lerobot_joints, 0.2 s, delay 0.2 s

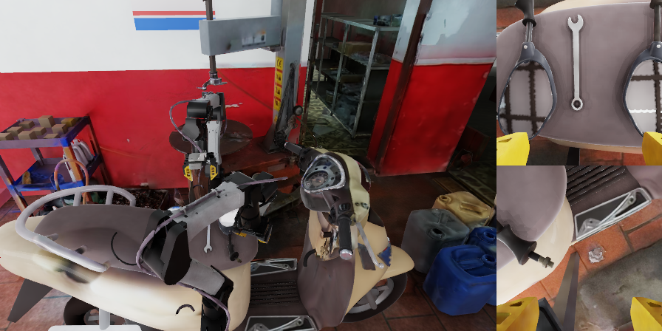R joints 43 60 58 -74 -5 -19, 130 -167 160, 12 23 -97, 89 -46 0, 53. L joints -101 70 80 -76 -4 -10, -37 53 245, 0 -42 -91, -100 1 0, 65. Camera 57 -787 817, 8 84 -53, 100 -9 0
{"right_j1.pos": 43.1, "right_j2.pos": 59.7, "right_j3.pos": 57.5, "right_j4.pos": -73.8, "right_j5.pos": -4.7, "right_j6.pos": -18.6, "right_grip.pos": 56, "left_j1.pos": -101.2, "left_j2.pos": 69.7, "left_j3.pos": 79.7, "left_j4.pos": -75.8, "left_j5.pos": -4.3, "left_j6.pos": -9.5, "left_grip.pos": 69}

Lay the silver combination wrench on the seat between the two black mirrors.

{"right_j1.pos": 43.1, "right_j2.pos": 59.7, "right_j3.pos": 57.5, "right_j4.pos": -73.8, "right_j5.pos": -4.7, "right_j6.pos": -18.6, "right_grip.pos": 56, "left_j1.pos": -101.2, "left_j2.pos": 69.4, "left_j3.pos": 79.8, "left_j4.pos": -75.9, "left_j5.pos": -4.3, "left_j6.pos": -9.6, "left_grip.pos": 70}
